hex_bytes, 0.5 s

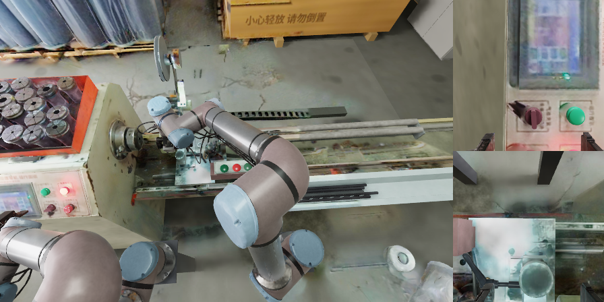R -228 855 484, 1 100 0, -100 1 -7, 87. L -688 764 144, -5 71 70, -5 -70 71, 88. Camera 1149, 0 87 49, 100 0 0

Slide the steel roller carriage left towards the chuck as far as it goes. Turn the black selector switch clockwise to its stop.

800800800800800800000800800800800800800000
